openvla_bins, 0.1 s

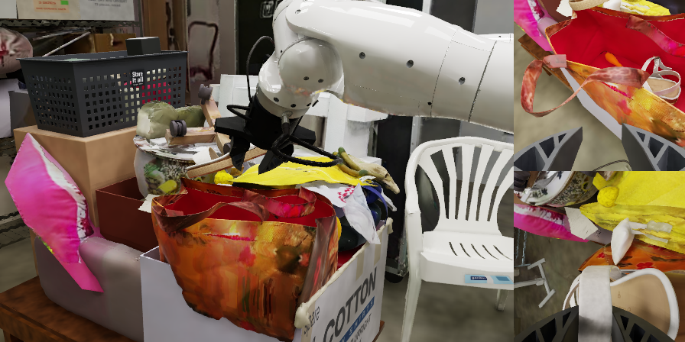R 19 -137 1026, -59 66 47, 73 69 -5, 17. L -9 -8 748, -26 54 80, 96 11 25, 39. Camera 764, -1 -96 -29

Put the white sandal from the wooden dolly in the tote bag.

125 142 123 124 133 130 0 128 128 128 128 128 128 113
